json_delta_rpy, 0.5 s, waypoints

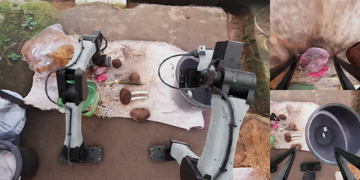R 268 -266 315, 46 -2 -89, -2 -100 1, 98. L 478 152 15, -1 0 -100, 8 -100 0, 98. Camera 22 -28 850, 35 -3 -94, -2 -100 2

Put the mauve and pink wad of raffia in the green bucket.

{"left": {"position": {"x": -0.8, "y": 0.0, "z": -2.1}, "rotation": {"roll": 0.1, "pitch": 0.5, "yaw": 0.0}, "grip": 0.96}}
